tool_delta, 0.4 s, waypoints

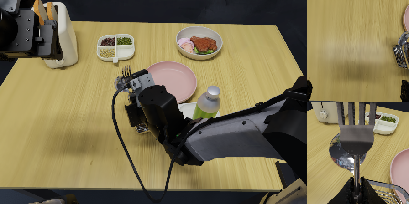R -57 452 348, -48 34 81, 86 2 51, 10. L -229 260 299, 0 90 44, 100 -1 2, 94. Camera 572, 0 81 58, 100 0 0

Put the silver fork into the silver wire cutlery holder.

R497500500500500500490 L500500500
